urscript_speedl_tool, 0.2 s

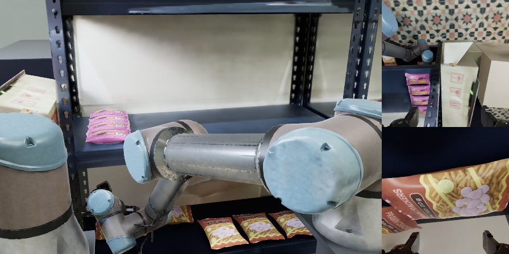R -258 744 1247, 3 59 81, -100 0 4, 88. L -363 -14 841, -9 89 44, -98 -1 -18, 87. Camera 820, 0 31 95, 100 0 0

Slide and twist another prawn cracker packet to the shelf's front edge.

speedl(in_tool([0.002, 0.000, 0.000, 0.00, 0.00, 0.00]), a=5) # right
rq_move(0) # right
speedl(in_tool([0.000, 0.000, 0.000, 0.00, 0.00, 0.00]), a=5) # left
rq_move(0) # left
